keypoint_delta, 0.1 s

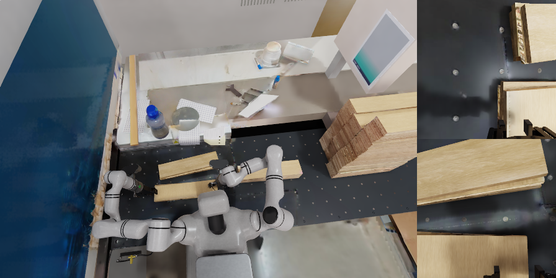R 9 1220 364, -20 97 13, 97 18 13, 51. L -349 1224 325, 28 96 3, 95 -28 11, 32. Camera 1288, -2 87 49, 100 2 0

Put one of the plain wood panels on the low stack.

R501509502504500499495499497 L501508503496501500505498501
